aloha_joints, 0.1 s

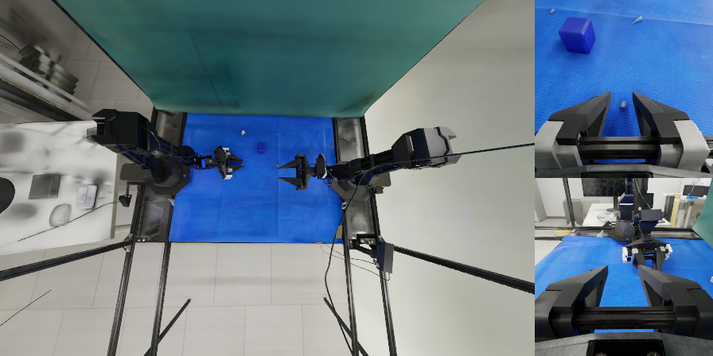R joints 1 -1 69 -1 -68 0, -8 -89 171, -3 100 1, 100 3 2, 33. L joints 11 16 67 1 -55 0, 69 110 28, 17 -87 -46, -98 -19 -1, 22. Camera -163 2 786, 21 -4 -98, 2 -100 5
[0.190, 0.274, 1.161, 0.017, -0.964, -0.001, 0.39, 0.009, -0.019, 1.204, -0.011, -1.193, -0.008, 0.59]

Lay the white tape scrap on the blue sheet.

[0.197, 0.205, 1.177, 0.019, -0.901, -0.011, 0.53, -0.002, -0.035, 1.221, -0.011, -1.202, -0.001, 0.60]
